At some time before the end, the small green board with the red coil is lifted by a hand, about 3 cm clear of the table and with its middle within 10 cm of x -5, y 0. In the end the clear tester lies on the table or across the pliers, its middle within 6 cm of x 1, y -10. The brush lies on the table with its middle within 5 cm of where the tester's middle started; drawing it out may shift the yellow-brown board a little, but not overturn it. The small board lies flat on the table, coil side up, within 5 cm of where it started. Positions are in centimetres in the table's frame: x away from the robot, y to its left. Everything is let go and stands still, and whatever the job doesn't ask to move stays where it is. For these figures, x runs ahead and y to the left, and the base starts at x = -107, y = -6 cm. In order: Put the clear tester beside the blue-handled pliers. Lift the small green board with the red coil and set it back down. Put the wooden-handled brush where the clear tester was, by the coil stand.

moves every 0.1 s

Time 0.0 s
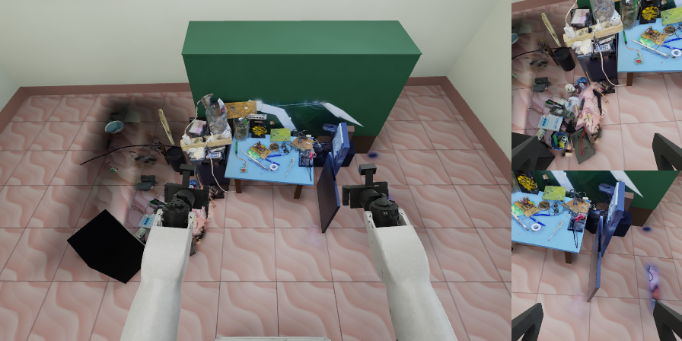C555 R586685362509562578599486500090e577652211 L444684363494562578599516495089e448652212 E500555

R500508500497501500500
R501515500494502500500
R500528500489503500500 L500502499
R499533502487503501500
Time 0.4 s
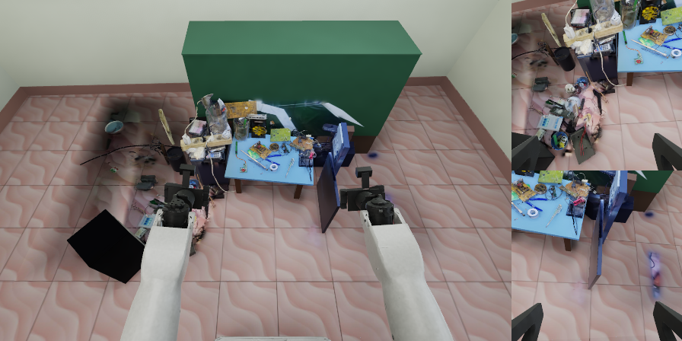C555 R585694360510570570599486499090e575652214 L444684363494562578599516495089e448652212 E500555

R499524503490502501500
R500523503490503501500
R500529502488504501500
R499530503488504502500
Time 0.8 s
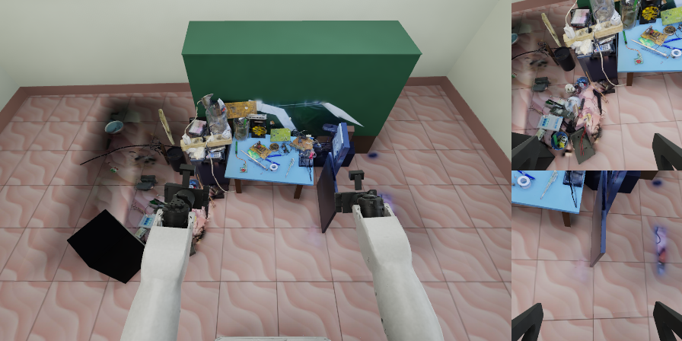C555 R584706360512581557599487498090e572652221 L444684363494562578599516495089e448652212 E500555

R498529503488504503500
R501531502487504503500
R502527503489504502500
R501528503488504503500
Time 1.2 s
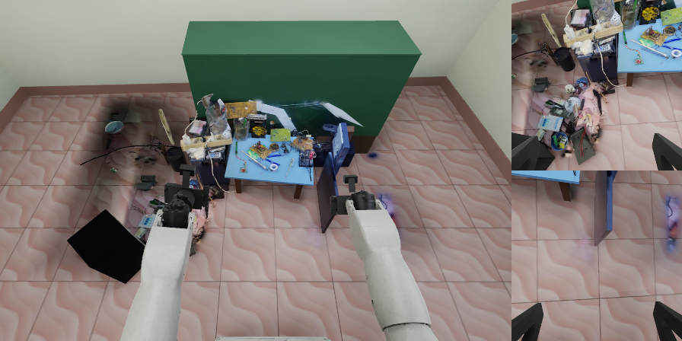C555 R584720360511590543599490495090e570651230 L443686363494562578599516495089e448652212 E500555

R499529502487505504500
R498520504489504504500 L501496499
R501520505489504503500e527478536 L501497500e501490500
R513529502486505503500e524476544 Le501492500
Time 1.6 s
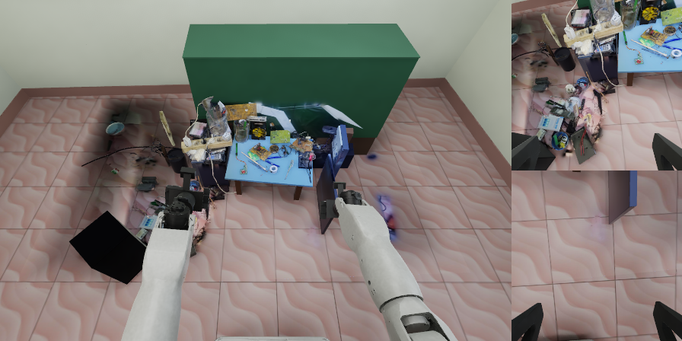C555 R579737359506596526600497491090e574648242 L443689363494562578599516495089e448652212 E500555

R519525502487506501500
R512520505491505502500
R502525505492505504500
R497532502490505505500
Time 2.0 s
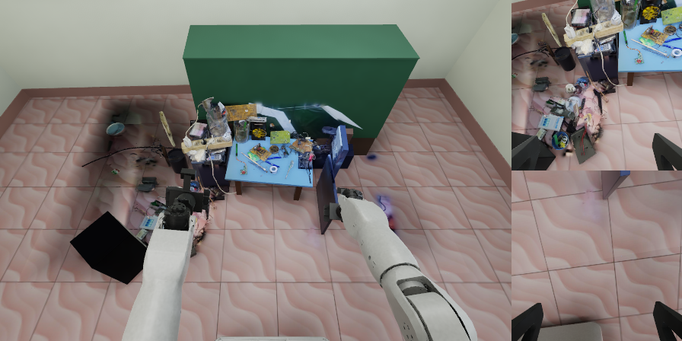C555 R583750358504599511599498484090e575641258 L443690363494562578599516495089e448652212 E500555

R498532500492504503488
R499531502495504502488
R501527502496504502493e493493536
R502525500497502501500
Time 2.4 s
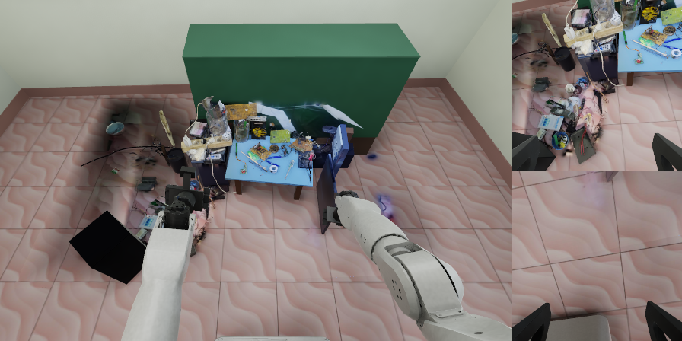C555 R582758357501600504598500480077e571632274 L444687363494562578599516495089e448652212 E500555

R502525499 L500503500
R504524496499501499491e503529494 Le498524501
R502522500500502500491e506537486
R501527493499502501491
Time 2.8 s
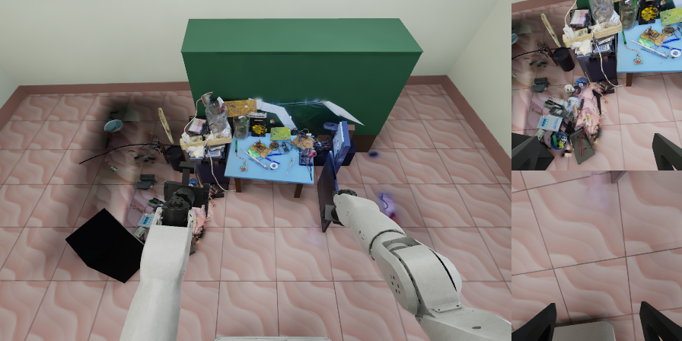C555 R581758358500600504598501479067e571631275 L444681363494562578599516495089e448652212 E500555

R506530488
R505526494499501500493
R504523496499502500495 L499498500
R504523497499502499493
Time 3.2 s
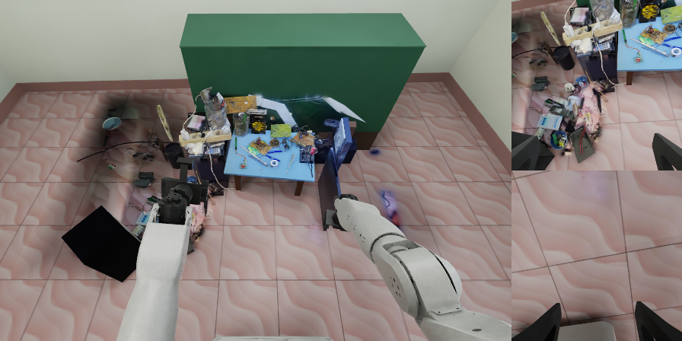C555 R582760353500600501598500478059e571632274 L444675363494563578599516495089e447652212 E500555

R503523497 L500498501
R502522499500501500492 L500497501
R501522499500502501495 L500498500
R502526494500503501490
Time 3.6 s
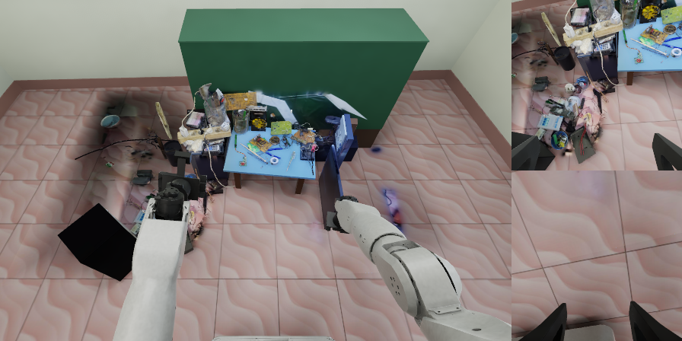C555 R582761352501600500597499477051e571631275 L444669363494562578599516495089e447652213 E500555

R503530489500503500493
R506524477500505500495
R508518464501506500500e513548435 L500498500
R510514453501507500500e514548421 L500497500
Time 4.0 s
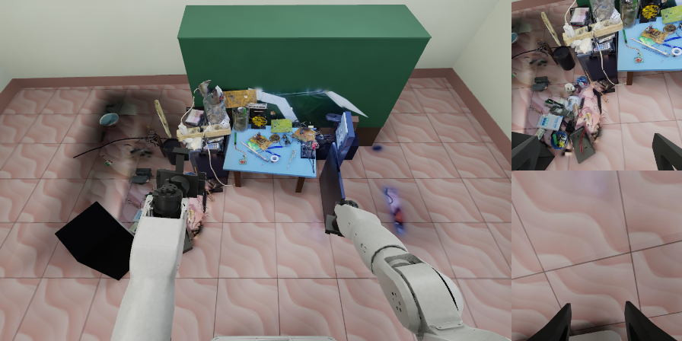C555 R581764348500600502596501473043e571637266 L444665363494562578599516495089e446652214 E500555

R513511459500506499500e512535438 L500496500
R515508455501506499500e512532435 L500497500
R514506455502507499500e510528435
R513505452502507500500e508524436
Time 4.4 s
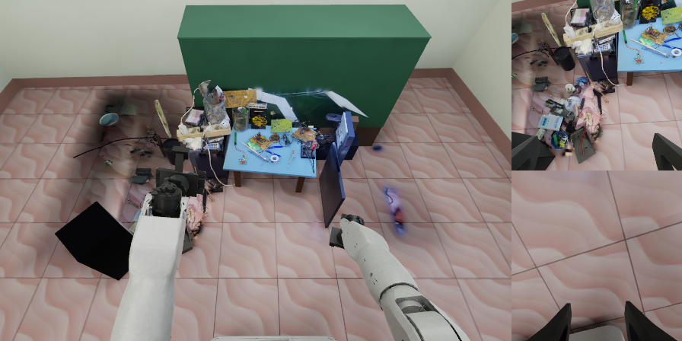C555 R584765335501600504594500465043e574646246 L444664363494562578599516495089e446652214 E500555

R509505463501505500500e507517453
R510505462500505499500e506514456
R512503462501506499500
R511501463502506500500
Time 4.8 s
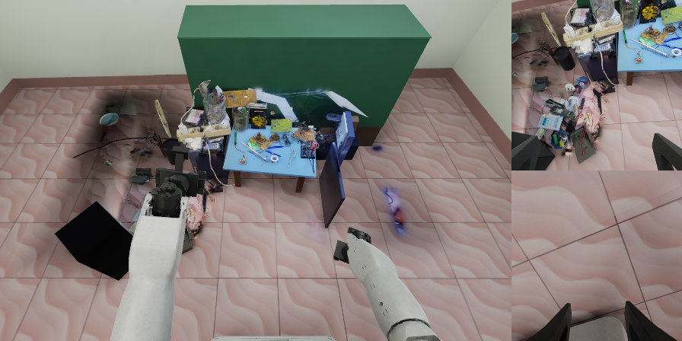C555 R587766321502600506591501459043e575651230 L444664363494562578599516495089e446652214 E500555

R508504471501504500500
R507505469500504499500
R509502468501506499500
R509500467503507499500e509504460
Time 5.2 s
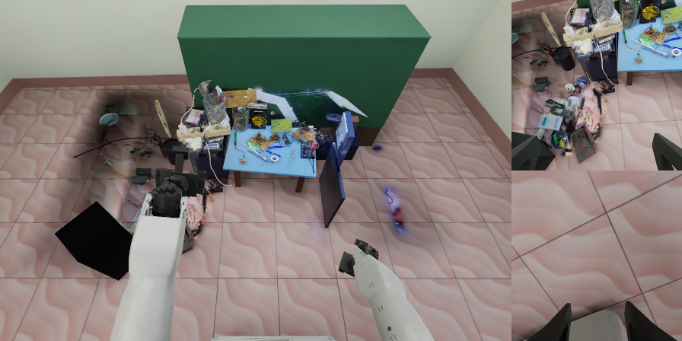C555 R590766310503600507588501452043e575652217 L444664363494562578599516495089e446652214 E500555

R506504471501504499500e513502470
R508506471500503499500
R513502477501504499500
R510499482502504499500
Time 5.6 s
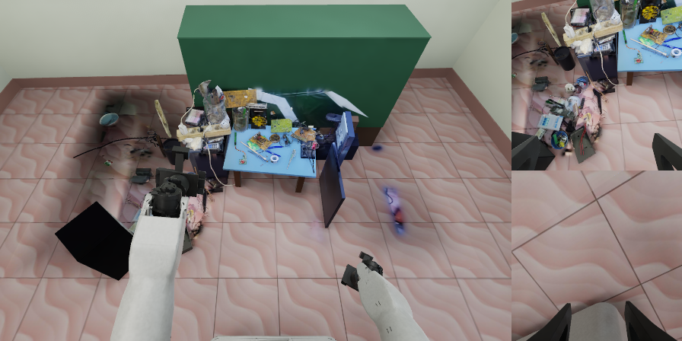C555 R591767300504600508586501449043e577652207 L444664363494562578599516495089e446652214 E500555

R506501483501503499500
R505502484e511500484
R505501489500502500500e513500489
R507500493
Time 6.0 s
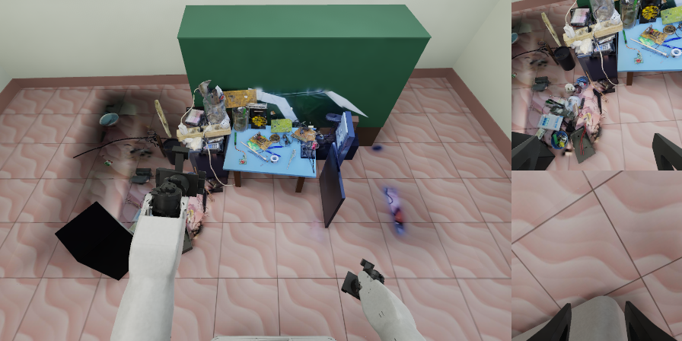C555 R590768294504600508585501447043e579651201 L444664363494562578599516495089e446652214 E500555

R511499495501502498500
R508500493
R505501492500502500500e510500491
R505502491e512500491
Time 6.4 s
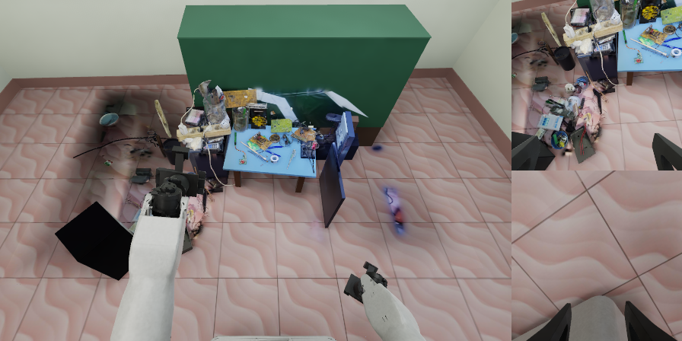C555 R591768292505600508583501445043e580651199 L444664363494562578599516495089e446652214 E500555

R508500495501501499500
R509499499
R504500500
R503500501
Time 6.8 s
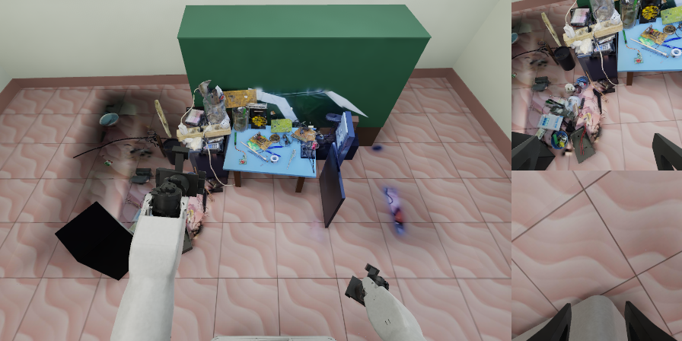C555 R592768290505600509583501444043e582651197 L444664363494562578599516495089e446652214 E500555

R503500501
R503500501
R502501500
R502502499
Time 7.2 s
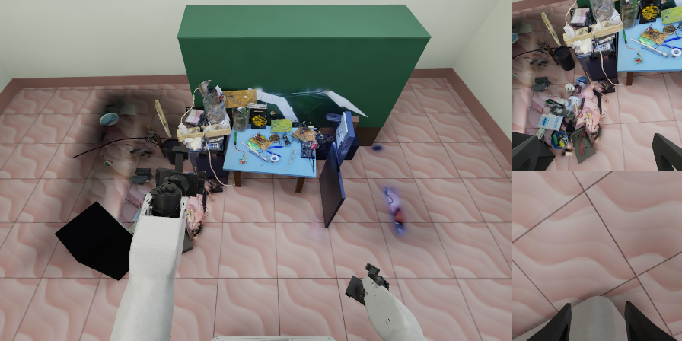C555 R593767290505599509583501444043e582651197 L444664363494562578599516495089e446652214 E500555

R502502499
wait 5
B505501502
B510501502
B514502502
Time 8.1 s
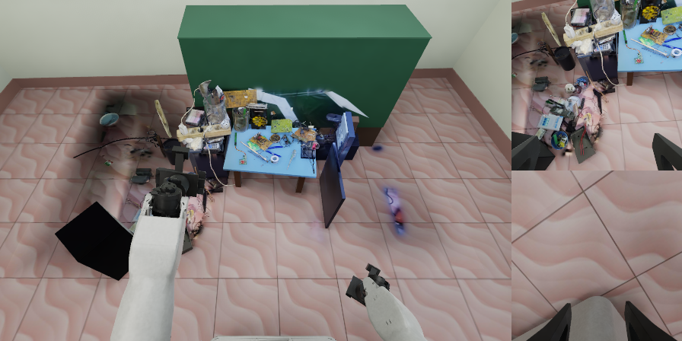C555 R593767290505599509583500444043e582651197 L444664363494562578599516495089e446652214 E500555

B518502503
B519503503
B520503503
B520504503
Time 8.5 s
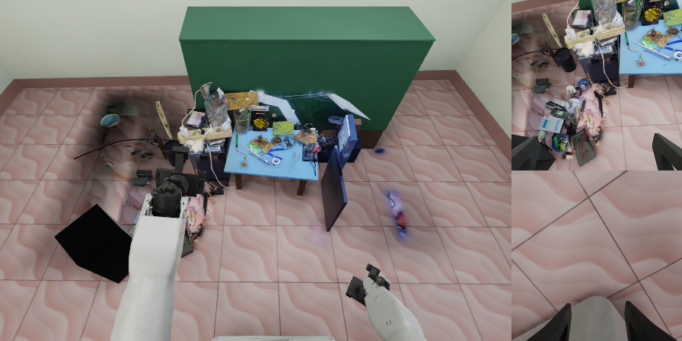C555 R593767290505599509583500444043e582651197 L444664363494562578599516495089e446652214 E500555

B520504502
B520504502
B520503502
B520503503
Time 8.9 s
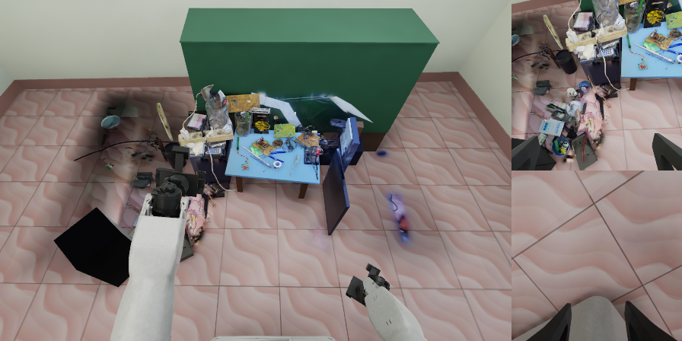C555 R593767290505599509583500444043e583651197 L444664363494562578599516495089e446652214 E500555

B520503503
B520503503
B520504503
B520504502
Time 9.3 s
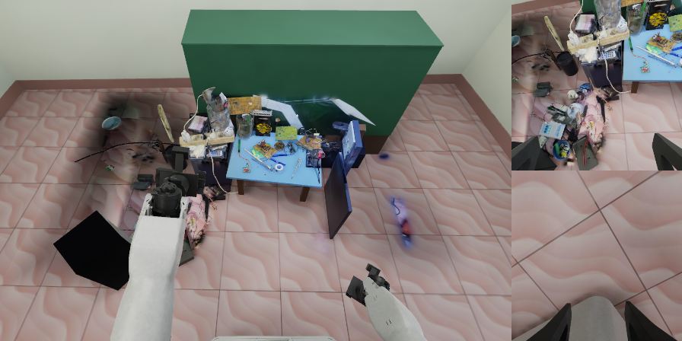C555 R593767290505599509583500444043e583651197 L444664363494562578599516495089e446652214 E500555

B520504502
B520504502
B520503503
B520503503
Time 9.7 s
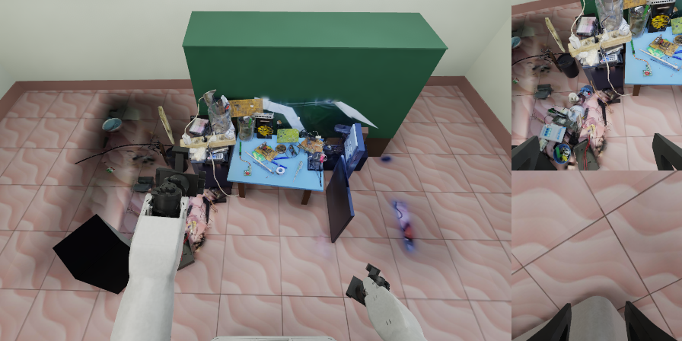C555 R593767290505599509583500444043e583651197 L444664363494562578599516495089e446652214 E500555

B520503503
B520503503
B520504502
B520504502
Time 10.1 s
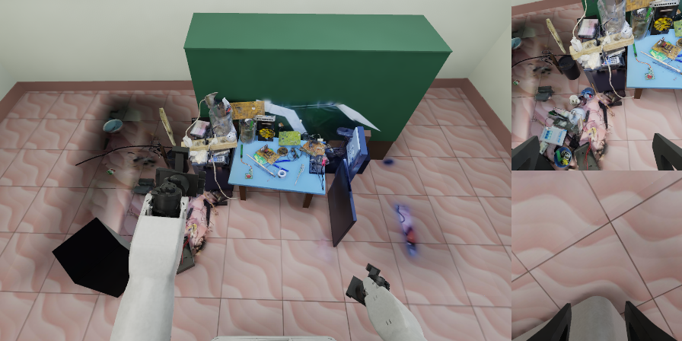C555 R593767290505599509583500444043e583651197 L444664363494562578599516495089e446652214 E500555

B521504502
B521503503
B521503503
B520503503
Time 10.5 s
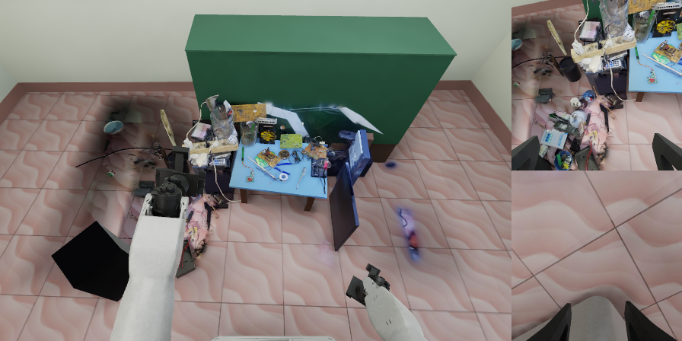C555 R593767290505599509583500444043e582651197 L444664363494562578599516495089e446652214 E500555

B520503503
B520504502
B520504502
B520504502
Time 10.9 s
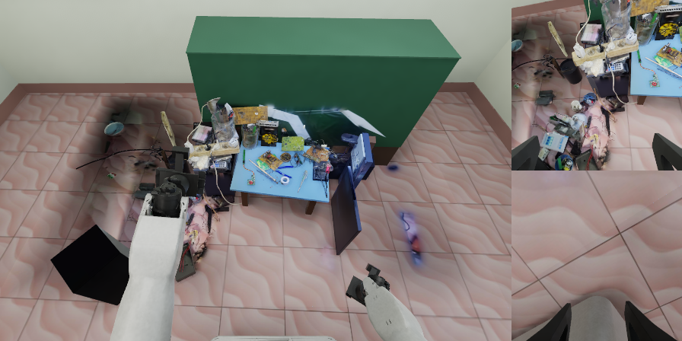C555 R593767290505599509583500444043e583651197 L444664363494562578599516495089e446652214 E500555

B520504503
B520503503
B520503503
B520503503
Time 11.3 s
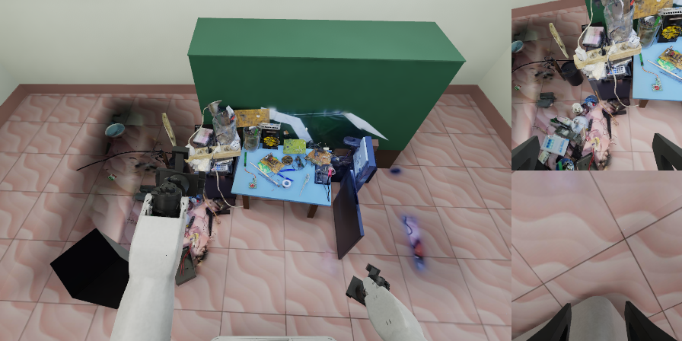C555 R593767290505599509583500444043e582651197 L444664363494562578599516495089e446652214 E500555

B520503502
B520504502
B520504503
B520504503
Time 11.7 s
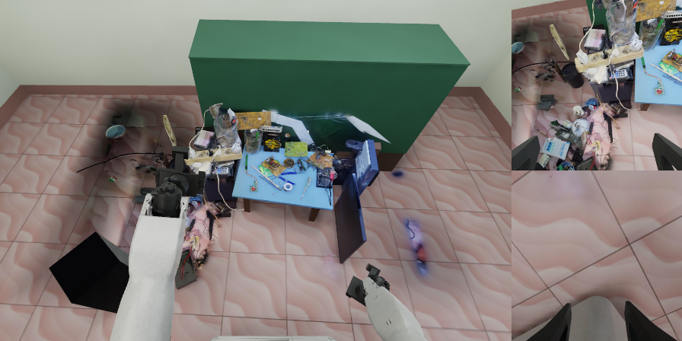C555 R593767290505599509583500444043e583651197 L444664363494562578599516495089e446652214 E500555

B520503503
B520503502
B520503502
B520503502
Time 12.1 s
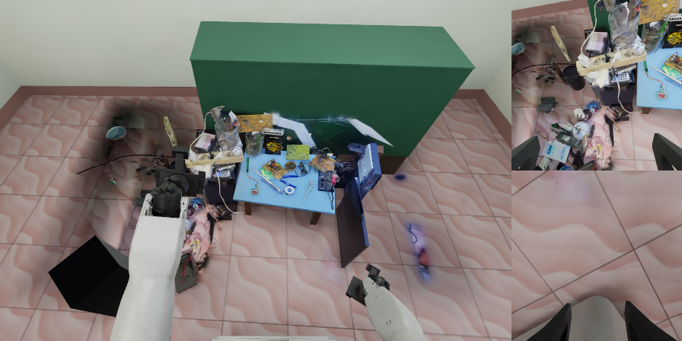C555 R593767290505599509583500444043e583651197 L444664363494562578599516495089e446652214 E500555

B520504503
B520504503
B520504503
B520504503
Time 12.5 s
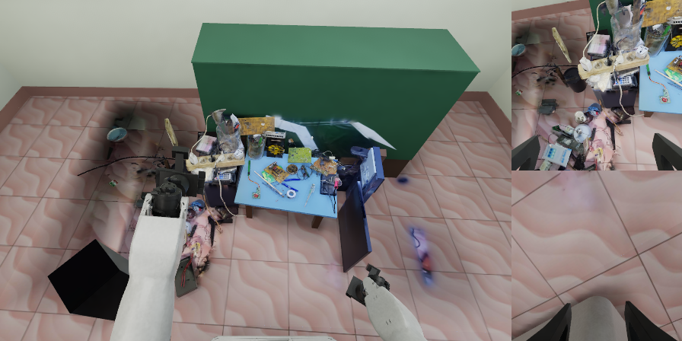C555 R593767290505599509583500444043e583651197 L444664363494562578599516495089e446652214 E500555

B521503502
B521503502
B521503502
B520503503
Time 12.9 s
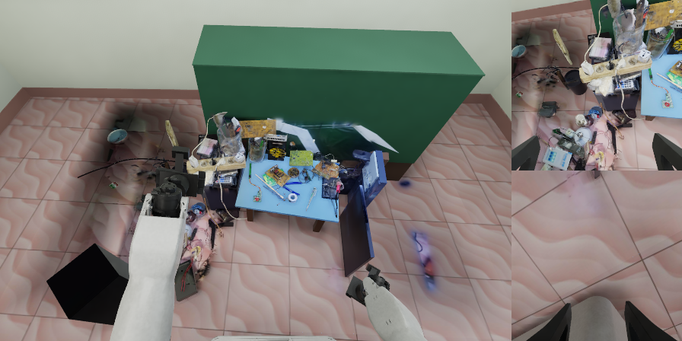C555 R593767290505599509583500444043e583651197 L444664363494562578599516495089e446652214 E500555

B520503503
B520504503
B520504503
B520504502
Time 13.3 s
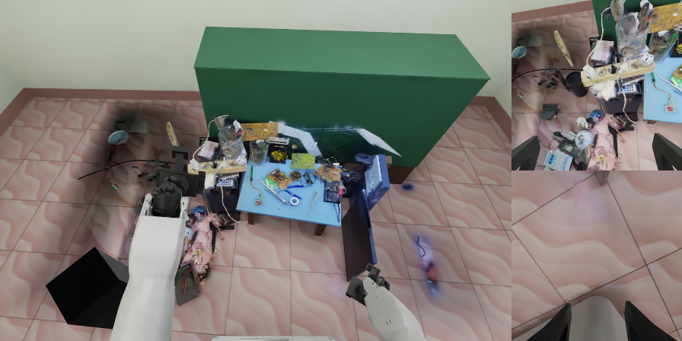C555 R593767290505599509583500444043e583651197 L444664363494562578599516495089e446652214 E500555

B520503502
B520503502
B520503503
B520503503
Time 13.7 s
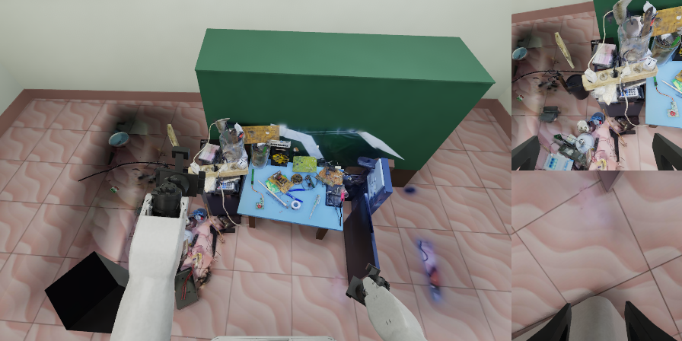C555 R593767290505599509583500444043e582651197 L444664363494562578599516495089e446652214 E500555

B520504503
B520504503
B520504502
B520503502
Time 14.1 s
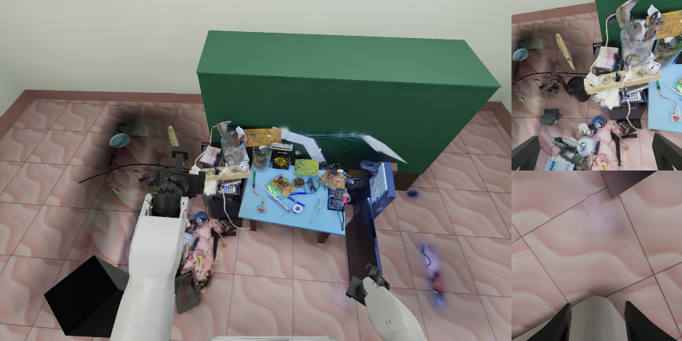C555 R593767290505599509583500444043e583651197 L444664363494562578599516495089e446652214 E500555

B520503502
B520503503
B520503503
B521504503
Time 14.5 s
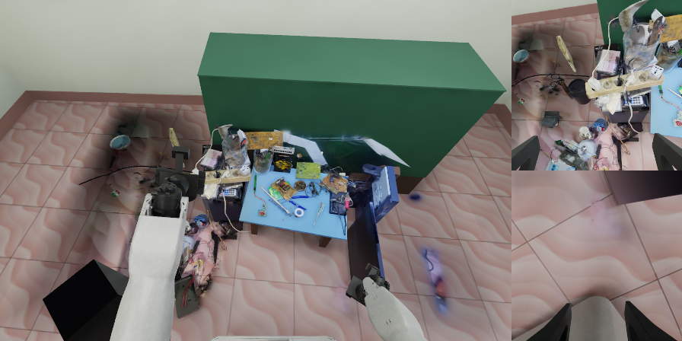C555 R593767290505599509583500444043e582651197 L444664363494562578599516495089e446652214 E500555

B521504503
B521504502
B520503502
B520503502
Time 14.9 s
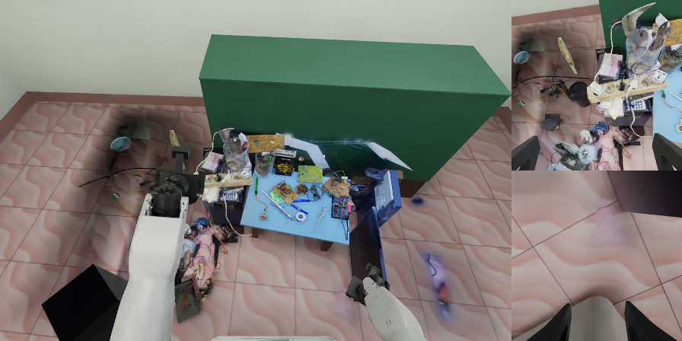C555 R593767290505599509583500444043e583651197 L444664363494562578599516495089e446652214 E500555

B520503503
B520503503
B520504503
B520504503
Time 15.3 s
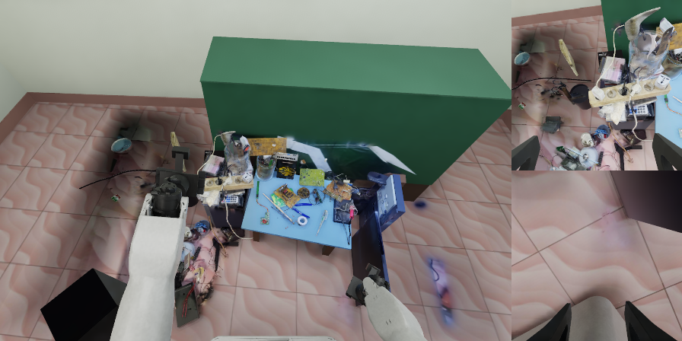C555 R593767290505599509583500444043e583651197 L444664363494562578599516495089e446652214 E500555

B520504502
B520503502
B520503503
B520503503
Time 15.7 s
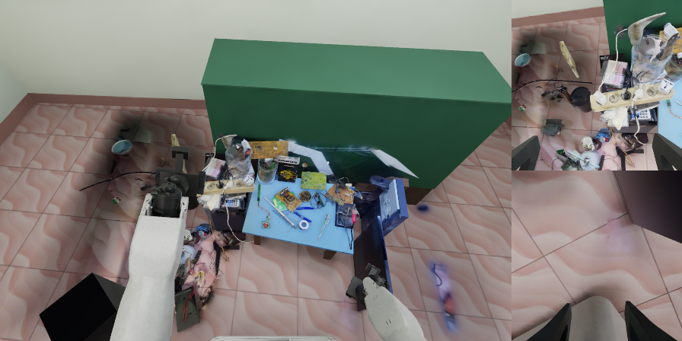C555 R593767290505599509583500444043e582651197 L444664363494562578599516495089e446652214 E500555

B520503503
B520504502
B521504502
B521504503
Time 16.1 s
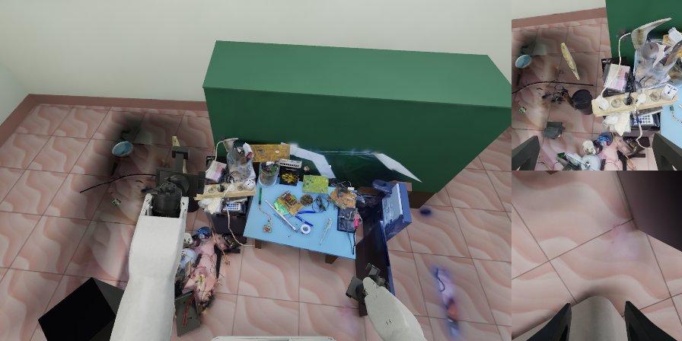C555 R593767290505599509583500444043e583651197 L444664363494562578599516495089e446652214 E500555

B521503503
B520503503
B520503503
B520503502
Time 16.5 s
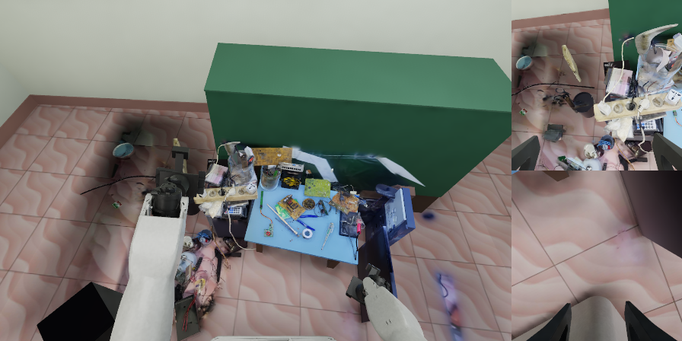C555 R593767290505599509583500444043e583651197 L444664363494562578599516495089e446652214 E500555

B520503502
B520503502
B520504503
B520504503
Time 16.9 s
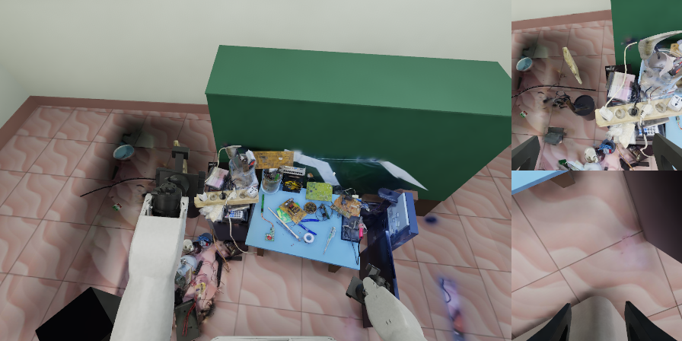C555 R593767290505599509583500444043e583651197 L444664363494562578599516495089e446652214 E500555

B520504503
B520503502
B520503502
B520503502
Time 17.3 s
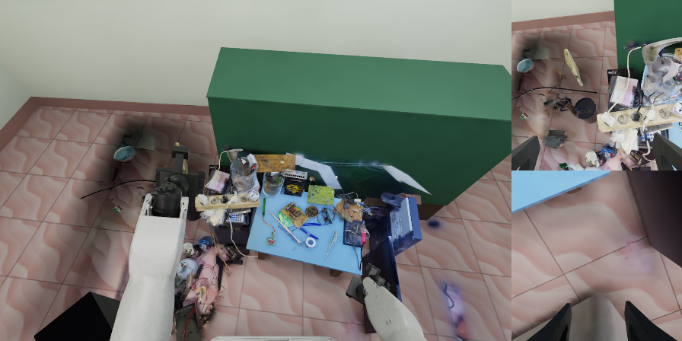C555 R593767290505599509583500444043e583651197 L444664363494562578599516495089e446652214 E500555

B521503503
B521504503
B521504503
B520504502
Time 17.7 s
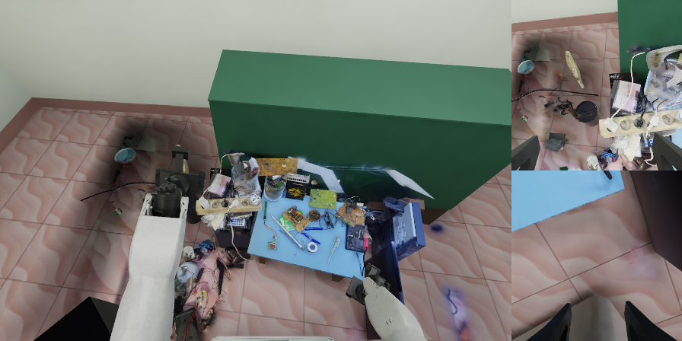C555 R593767290505599509583500444043e583651197 L444664363494562578599516495089e446652214 E500555

B520503502
B520503503
B520503503
B520503503
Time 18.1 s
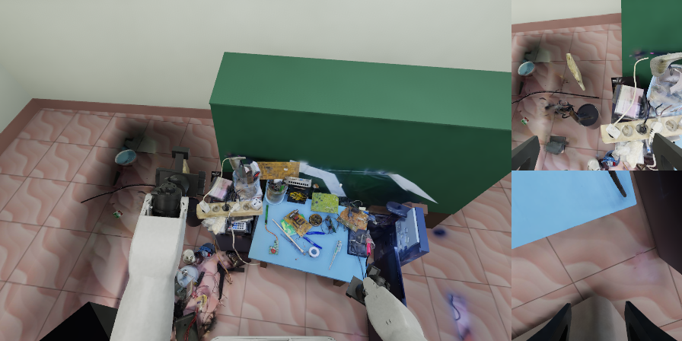C555 R593767290505599509583500444043e583651197 L444664363494562578599516495089e446652214 E500555

B520503502
B520503502
B520504502
B520504503
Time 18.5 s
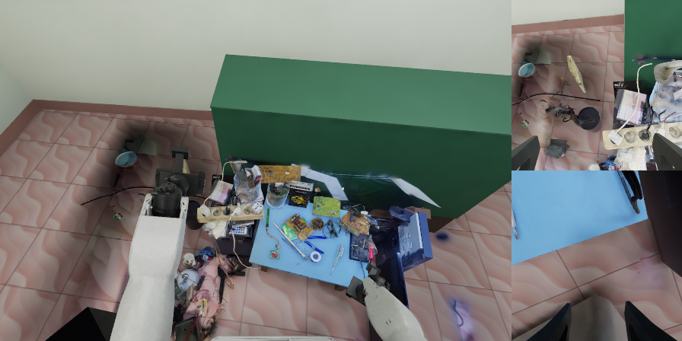C555 R593767290505599509583500444043e583651197 L444664363494562578599516495089e446652214 E500555

B520504503
B521503503
B521503503
B521503502
